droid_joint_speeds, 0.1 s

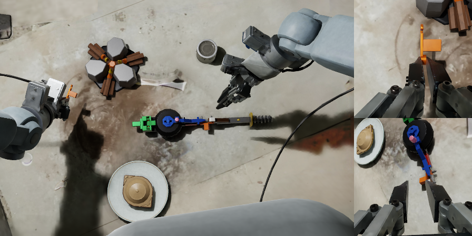R joints 2 46 -82 73 61 -21 -48, 359 -131 146, -26 56 -79, 82 -29 -48, 23. L joints -25 -56 137 -91 -114 -18 -12, 439 283 103, 43 -16 -89, -45 -89 -6, 6. Camera 117 19 1204, 20 -3 -98, -14 -99 0

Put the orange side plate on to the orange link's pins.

[-0.06, 0.09, 0.07, -0.32, 0.28, -0.12, -0.33, 0.78, 0.12, -0.12, -0.03, -0.28, 0.27, -0.41, -0.33, 1.00]
